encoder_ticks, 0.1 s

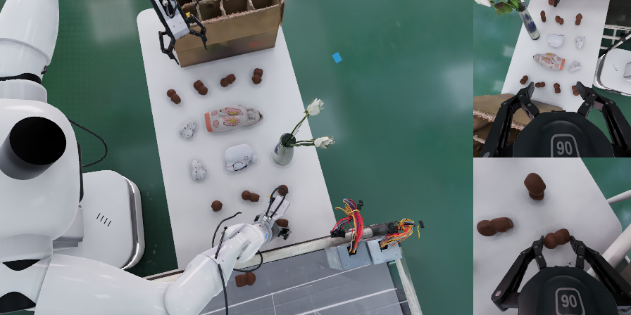R joints 98 -71 -102 49 -106 -41 79, 564 -157 40, 36 12 -92, 74 -64 21, 65. L joints -108 11 73 -46 65 93 12, 354 401 287, 26 -47 -84, -94 -32 -12, 98. Camera 404 -215 1333, 4 24 -97, 99 -15 0
3160,1239,887,2608,844,1584,2952,65,823,2171,2879,1522,2786,3105,2183,98

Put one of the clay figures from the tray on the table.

3145,1231,890,2585,848,1599,2942,24,823,2171,2879,1522,2786,3105,2183,98
